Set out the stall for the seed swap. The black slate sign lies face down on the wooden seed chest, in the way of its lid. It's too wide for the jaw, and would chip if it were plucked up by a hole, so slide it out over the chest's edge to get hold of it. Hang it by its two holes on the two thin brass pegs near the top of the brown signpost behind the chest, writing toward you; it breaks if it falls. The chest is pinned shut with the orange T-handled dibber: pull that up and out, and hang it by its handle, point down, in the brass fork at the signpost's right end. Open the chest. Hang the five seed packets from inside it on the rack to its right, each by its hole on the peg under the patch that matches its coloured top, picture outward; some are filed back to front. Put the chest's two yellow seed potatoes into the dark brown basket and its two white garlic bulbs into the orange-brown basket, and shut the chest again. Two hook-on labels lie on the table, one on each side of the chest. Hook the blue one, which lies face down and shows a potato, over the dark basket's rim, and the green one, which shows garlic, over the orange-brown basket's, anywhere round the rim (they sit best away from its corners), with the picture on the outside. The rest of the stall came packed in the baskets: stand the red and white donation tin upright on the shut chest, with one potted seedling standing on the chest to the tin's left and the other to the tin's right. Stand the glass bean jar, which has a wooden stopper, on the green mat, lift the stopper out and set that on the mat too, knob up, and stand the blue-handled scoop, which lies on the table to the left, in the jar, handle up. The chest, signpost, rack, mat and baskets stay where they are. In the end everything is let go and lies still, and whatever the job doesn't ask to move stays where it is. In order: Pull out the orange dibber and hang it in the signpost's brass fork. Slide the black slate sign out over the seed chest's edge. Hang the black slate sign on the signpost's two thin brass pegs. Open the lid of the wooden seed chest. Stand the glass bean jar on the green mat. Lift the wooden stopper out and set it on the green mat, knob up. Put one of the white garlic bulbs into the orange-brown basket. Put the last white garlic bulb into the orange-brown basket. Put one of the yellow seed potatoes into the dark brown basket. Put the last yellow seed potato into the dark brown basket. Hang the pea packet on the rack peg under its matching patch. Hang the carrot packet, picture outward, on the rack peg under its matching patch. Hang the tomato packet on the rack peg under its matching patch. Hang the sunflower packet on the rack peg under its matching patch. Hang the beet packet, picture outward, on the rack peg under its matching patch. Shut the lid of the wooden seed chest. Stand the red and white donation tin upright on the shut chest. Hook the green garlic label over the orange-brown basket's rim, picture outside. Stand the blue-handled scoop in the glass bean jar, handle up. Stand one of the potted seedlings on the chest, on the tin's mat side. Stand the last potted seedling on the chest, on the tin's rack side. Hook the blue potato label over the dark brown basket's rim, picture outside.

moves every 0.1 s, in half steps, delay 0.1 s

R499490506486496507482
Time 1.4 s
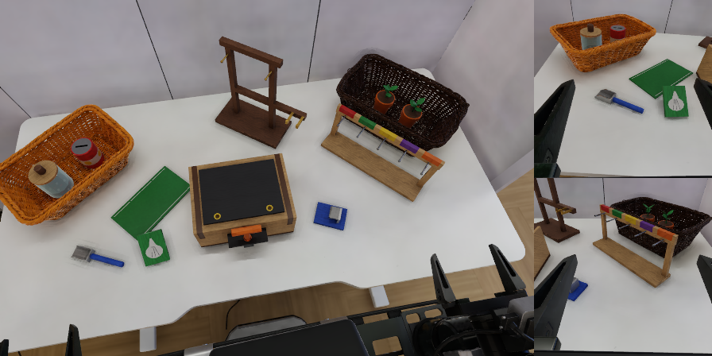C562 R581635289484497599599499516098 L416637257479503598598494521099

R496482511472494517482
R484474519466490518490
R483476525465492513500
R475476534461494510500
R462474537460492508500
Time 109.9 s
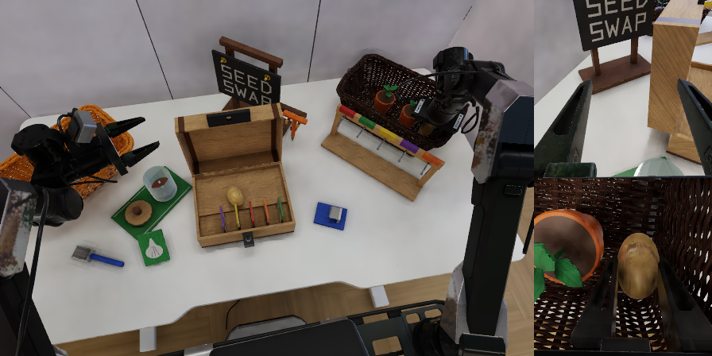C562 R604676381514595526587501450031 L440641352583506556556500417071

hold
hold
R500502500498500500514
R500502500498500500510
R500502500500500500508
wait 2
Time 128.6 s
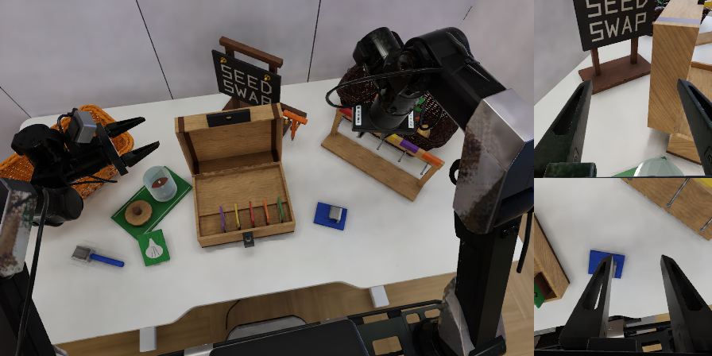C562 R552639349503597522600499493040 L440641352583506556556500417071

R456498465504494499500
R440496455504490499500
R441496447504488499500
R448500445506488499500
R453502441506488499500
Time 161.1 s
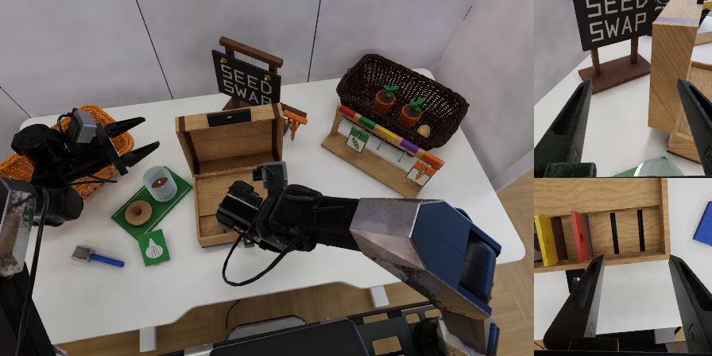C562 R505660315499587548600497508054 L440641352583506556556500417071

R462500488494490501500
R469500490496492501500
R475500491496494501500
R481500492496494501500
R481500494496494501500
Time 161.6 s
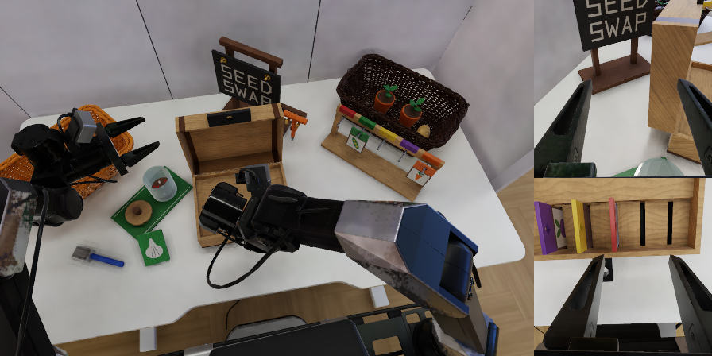C562 R498660313495589544599499514054 L440641352583506556556500417071

R483500494
R483500494498496502500
R483500492
R489500494498496500500
R495500497
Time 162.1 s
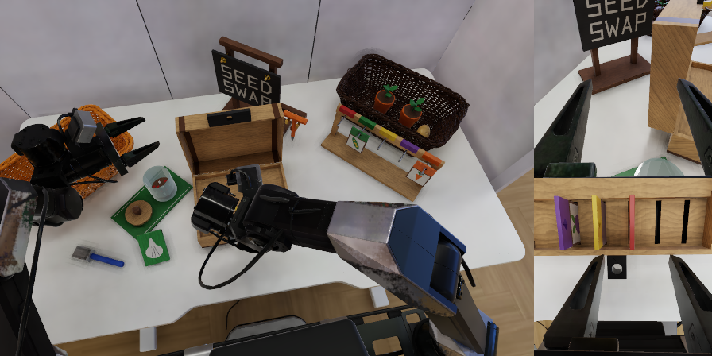C562 R494660312493590543599500517054 L440641352583506556556500417071

hold
hold
hold
R498500498498500500469
R500500498500500500469
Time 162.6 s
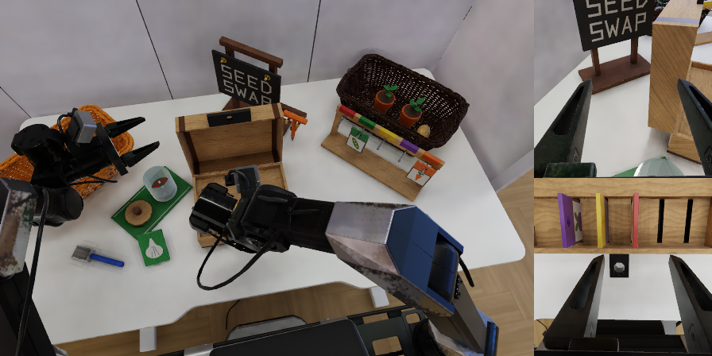C562 R494660312493590542598499518047 L440641352583506556556500417071

R500500500500500500482
hold
hold
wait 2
R498516508
R497528514
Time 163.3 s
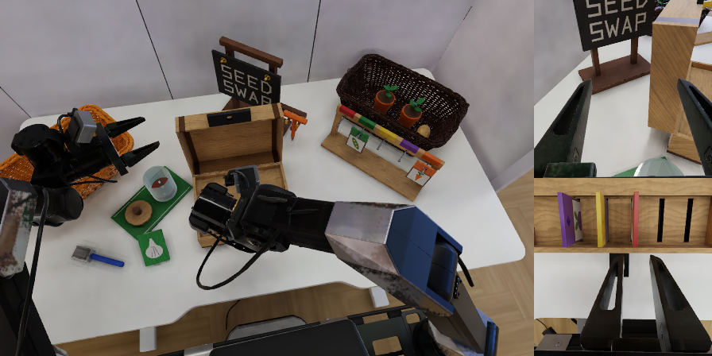C562 R494660312493591542598500518023 L440641352583506556556500417071

R500536512
R502532511
R500526510
R498520508
R501520506
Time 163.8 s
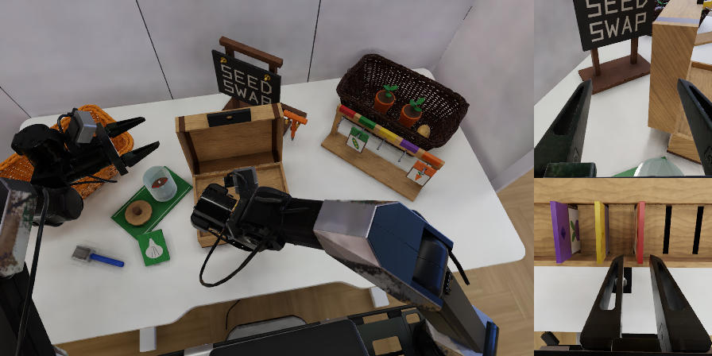C562 R493666314493590542598500518023 L440641352583506556556500417071

R499518506498500502500
R501518506
R502516509
R501512504
R502508502
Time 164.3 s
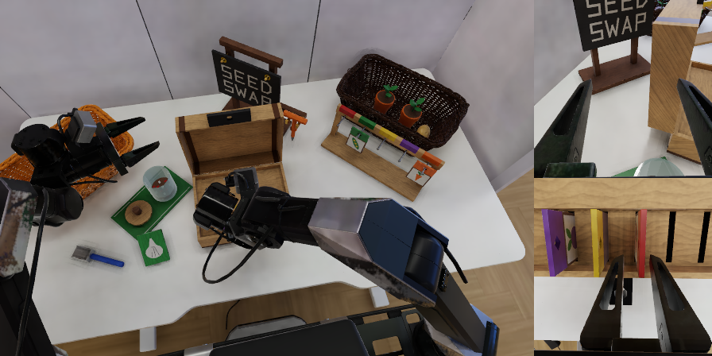C562 R493670316492591541598500518023 L440641352583506556556500417071

R500504500
hold
hold
R500502500498500500478
R500502500500500500478
R502502500500500498491
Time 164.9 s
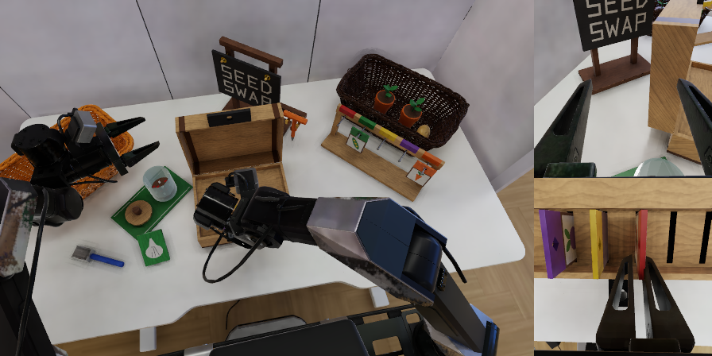C562 R493670316492591541598500518007 L440641352583506556556500417071

hold
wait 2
R500464500
R500426500
R514408519501492504498
R532406535503484507497
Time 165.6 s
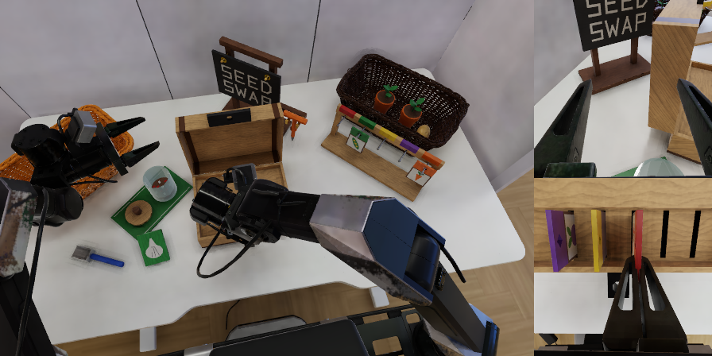C562 R493664316494591540598498520004 L440641352583506556556500417071

R549430551503484505497
R553452552502484502497
R553466550500484502498
R538476534501490504497
R538478536501490504497
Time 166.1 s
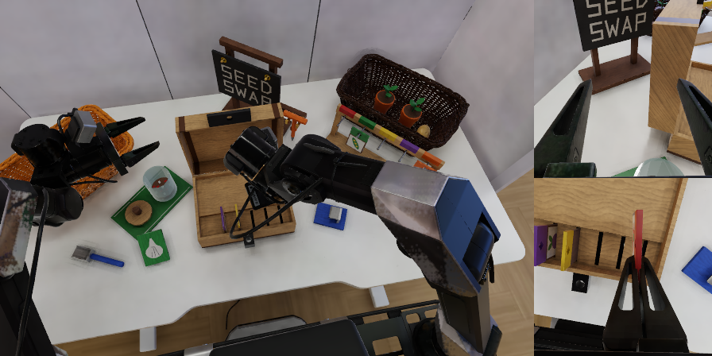C562 R504651327486591539593499536004 L440641352583506556556500417071

R545480542500482502497
R556478554502482502497
R541482539502490502497
R539492537501490504497
R543500541502482502497
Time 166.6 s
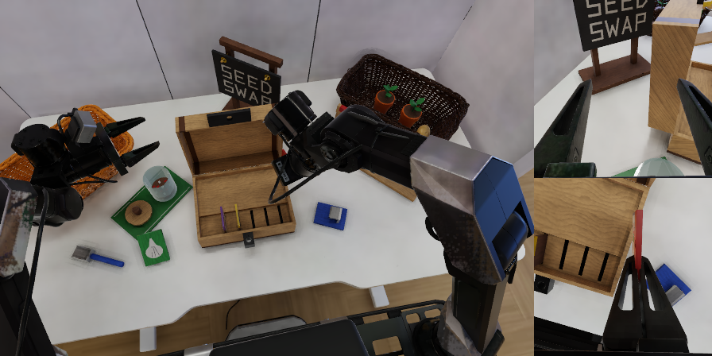C562 R513648336479591536586500550004 L440641352583506556556500417071

R560504555502484502497
R541500537502490502497
R538510534500492502497
R539520539500482502497
R553526550502484500497
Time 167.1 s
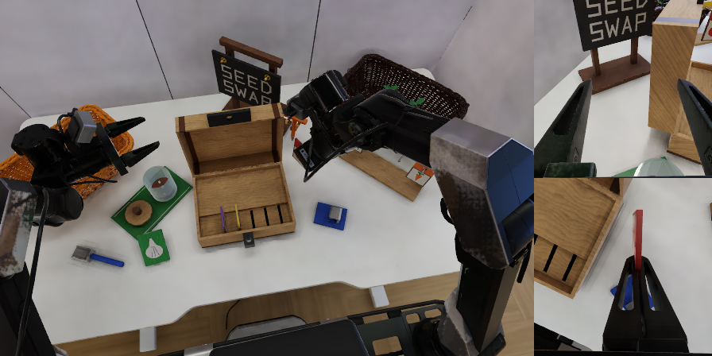C562 R522650346472590533577500564004 L440641352583506556556500417071

R542524535500492500497
R536526532498492502497
R537530538500484502497
R546536544500486500497
R536526534500492500497
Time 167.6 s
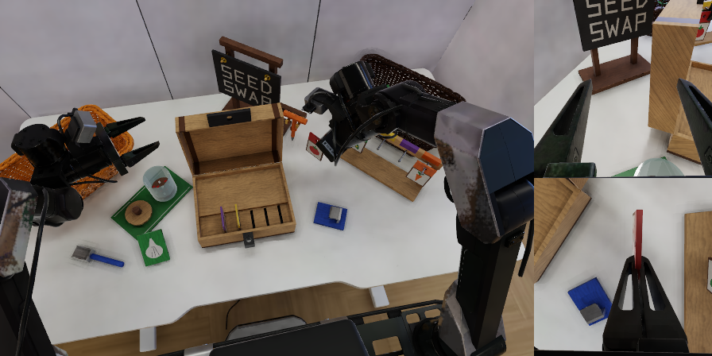C562 R532657355468590528567500574004 L440641352583506556556500417071

R528512532500494502497
R524506531
R523504529502498500497
R522506523500496500497
R515502517
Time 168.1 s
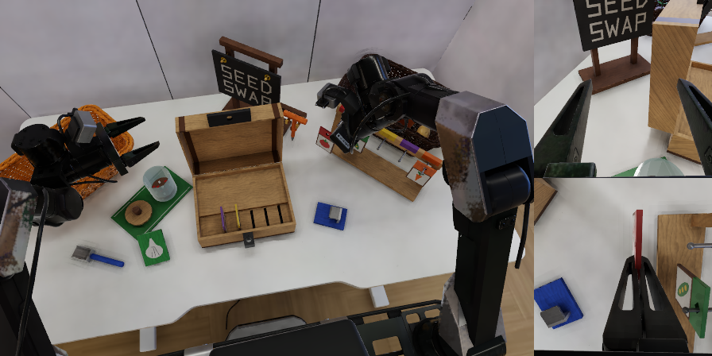C562 R539661362466590527562500578004 L440641352583506556556500417071

R513502515
R510500512500498500497
R510500510
R510500510
R510500510500498502497
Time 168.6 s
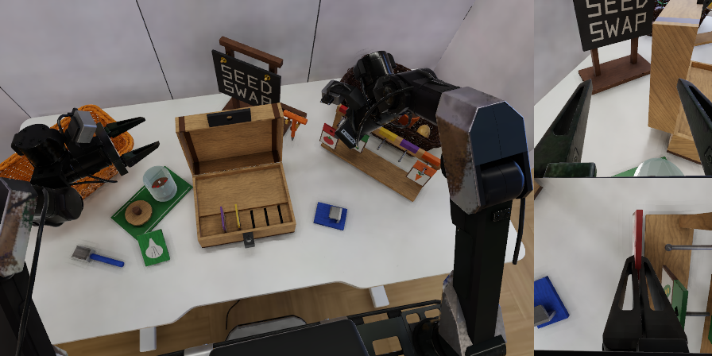C562 R542663366466590526561500579004 L440641352583506556556500417071

R507498507
R503498505
R502496500
R500494500
R500494500
R500494500
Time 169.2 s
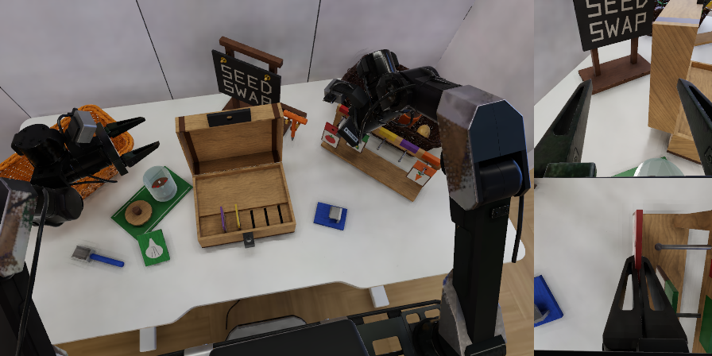C562 R543663367465590525560501580004 L440641352583506556556500417071

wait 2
R504498503
R507500506
R509500508
R507500507
R505502507
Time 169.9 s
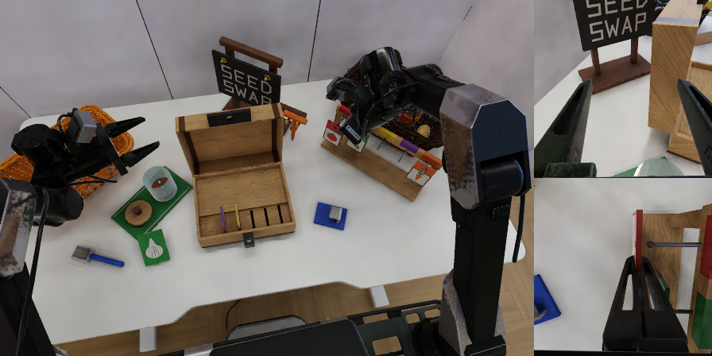C562 R544662368465590526560501580004 L440641352583506556556500417071

R503502505
R503502505
R503502505
R505502507
R507502507
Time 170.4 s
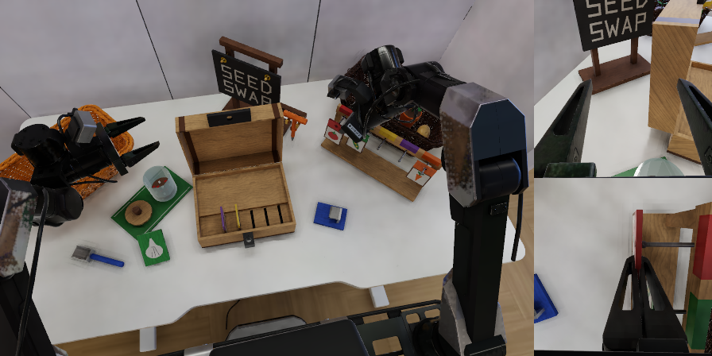C562 R545662369465590525560501580004 L440641352583506556556500417071

R505502507
R503500505
hold
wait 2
R505500507
R508500510
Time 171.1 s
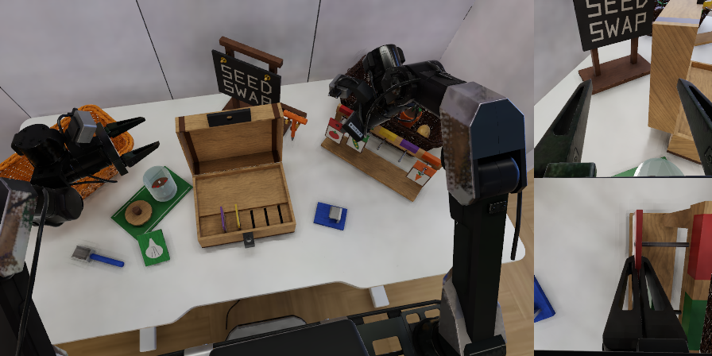C562 R545663370465590525560501580004 L440641352583506556556500417071

R509502514
R510502512
R508504512
R505504507
hold
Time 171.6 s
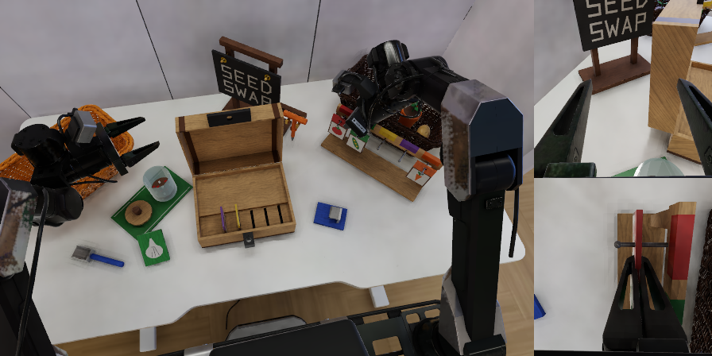C562 R547663373465590526560500580004 L440641352583506556556500417071

hold
hold
hold
R498500498500500500514
R500500498500500500511
R500500500500500500508
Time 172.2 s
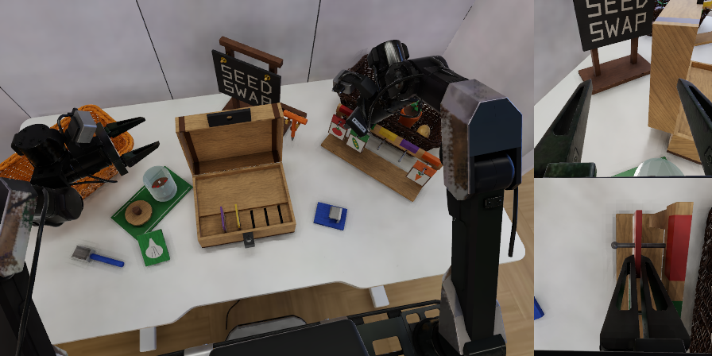C562 R548663373465590526560501580010 L440641352583506556556500417071

hold
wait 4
R501474484500502500500
R502448468500506500500
R481456453500512498500
R457476450500516498500
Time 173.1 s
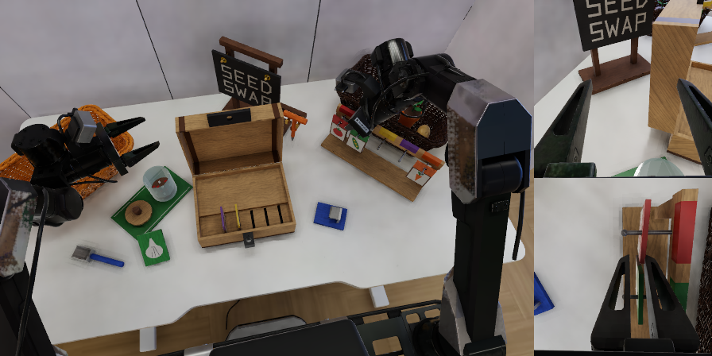C562 R548659369466590526563502577014 L440641352583506556556500417071

R442498445498512498500
R444506446498512498500
R446504444498514498500
R448498446498514498500
R445500448498514498500
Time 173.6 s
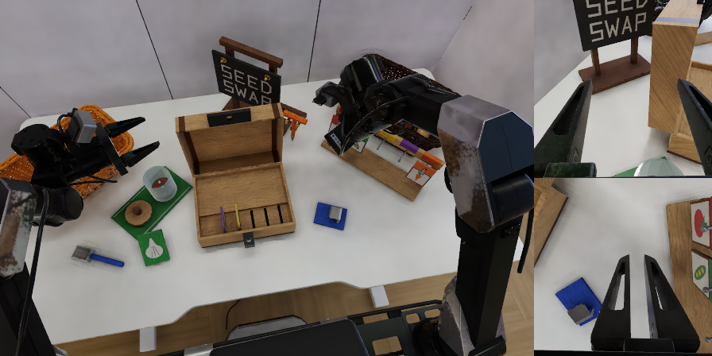C562 R535658357471591529574502567014 L440641352583506556556500417071

R445502450498514498500
R445502448498512500500
R445502448500514500500
R445502448500514498500
R445502448498512498500
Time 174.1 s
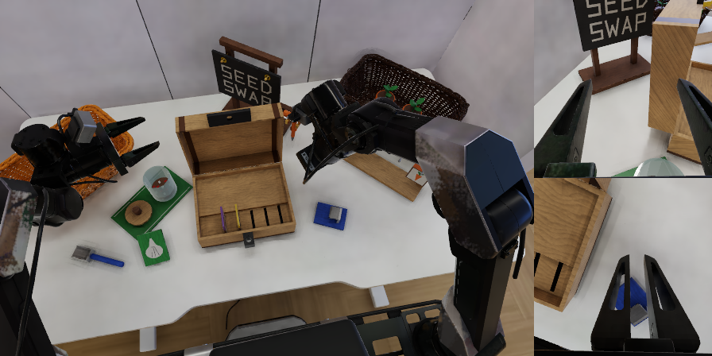C562 R523658345476592531584503555014 L440641352583506556556500417071

R445502448498514498500
R445502448498514498500
R445502448498512498500
R445502450498512498500
R445506448499514496500
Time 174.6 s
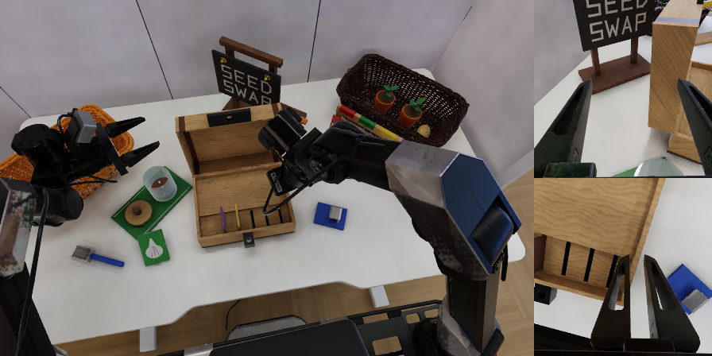C562 R510658333482593533591503542014 L440641352583506556556500417071

R445506450499514496500
R443506448498512498500
R445504450498514498500
R448504453498512498500
R463504470500506498500
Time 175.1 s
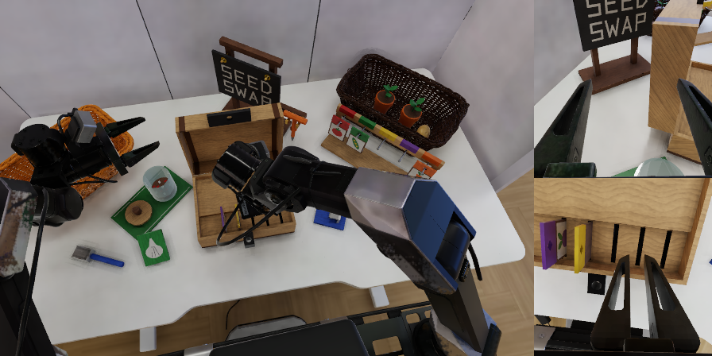C562 R497659321488594533596502529014 L440641352583506556556500417071

R472504476500506498500
R476502477500508498500
R476502479500506498500
R477502481500504498500
R482502486500504498500
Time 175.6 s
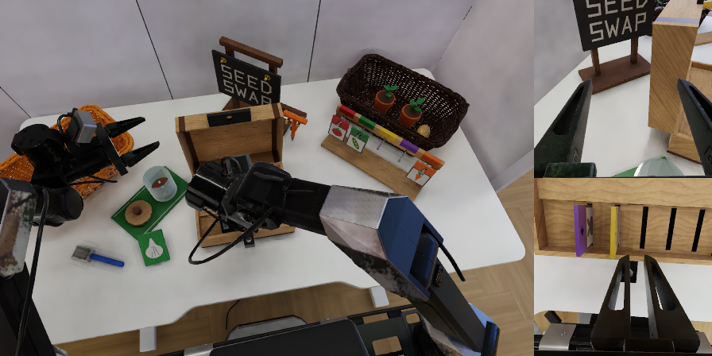C562 R490660314491594533597501523014 L440641352583506556556500417071

R486502489500504500500
R488502489500504500500
R488502489
R488502489500504498500
R489502492
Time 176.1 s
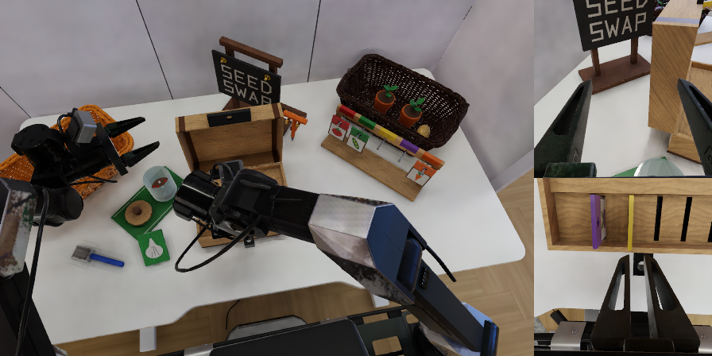C562 R487660311492594532598502519014 L440641352583506556556500417071

R493500496
hold
hold
hold
hold
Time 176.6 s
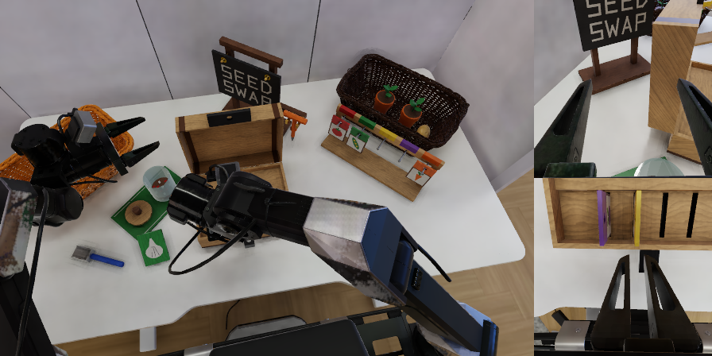C562 R486660311493594532598501519014 L440641352583506556556500417071

hold
hold
R501518506502502498508
R500532512502502498508
R500538512500500498505
R502532513
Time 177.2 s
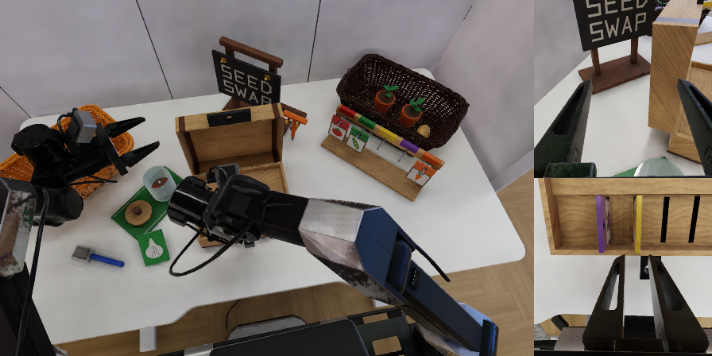C562 R485663311493594534598501518021 L440641352583506556556500417071

R502524511
R502520511500502498500
R500518508
R498518508
R500516508
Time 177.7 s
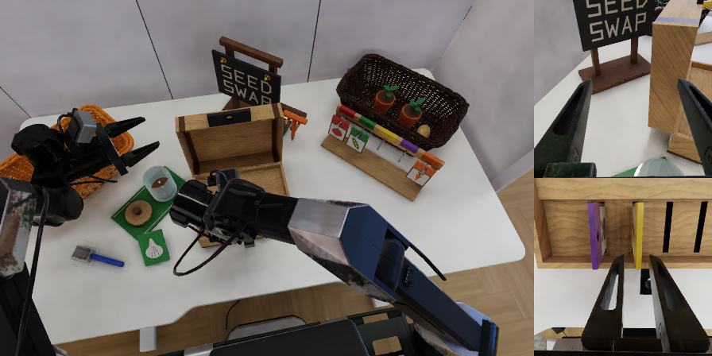C562 R485668313495594534598499518022 L440641352583506556556500417071

R500514508
R503512507
R501506504
R502502502
hold
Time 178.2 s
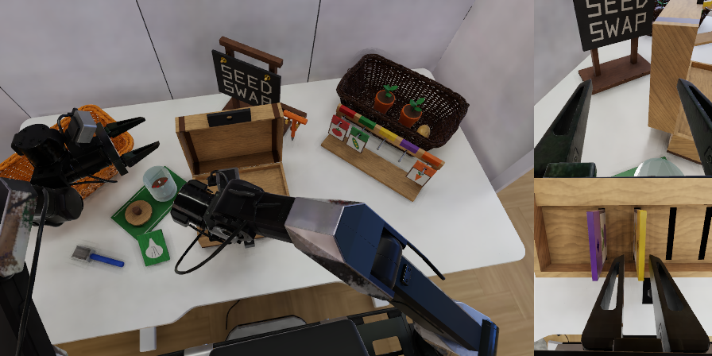C562 R485670314495594534598499517022 L440641352583506556556500417071

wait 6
R500500500500500498478
R500500500500500498478
R500500500500500500491
hold
hold
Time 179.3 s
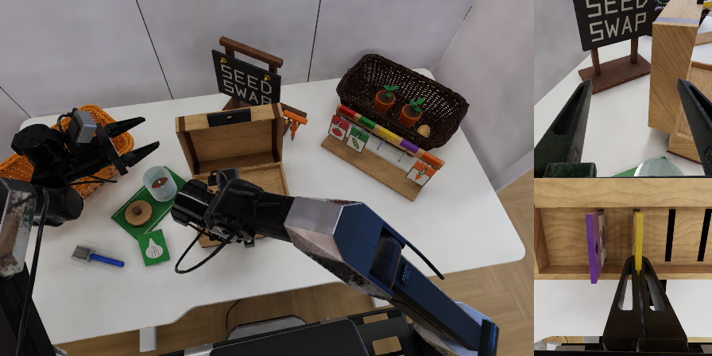C562 R485671314495594534598499517004 L440641352583506556556500417071

hold
R500466500
R500430500
R513422507502496500497
R528428514502492502497
R552458523502488502497
R568480528500486502497
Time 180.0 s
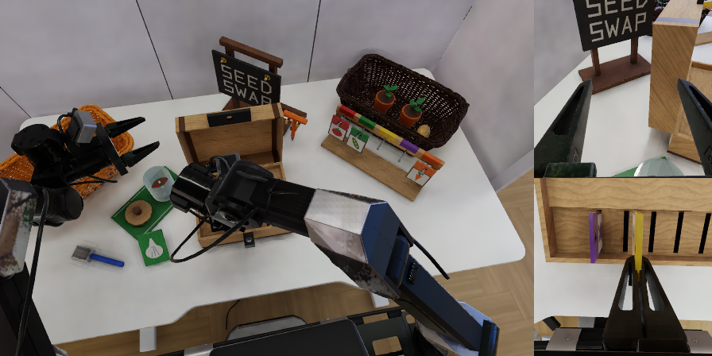C562 R489658316494594535597498523004 L440641352583506556556500417071

R563494523498488500497
R561496523500488502497
R564496525500484502497
R571494525500486502498
R572492529500488502497
